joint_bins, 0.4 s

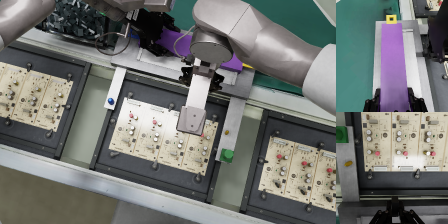R joints 95 -2 -120 -71 11 -25 64, 379 58 40, -8 1 -100, 0 100 1, 12. L joints -73 51 95 -75 -43 2 -58, 465 147 48, 0 -70 -71, -100 0 0, 50. Camera 141 45 854, 20 8 -98, 27 -96 -2

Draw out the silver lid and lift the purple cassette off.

127 126 128 137 128 122 129 0 128 128 128 128 128 128 128 33
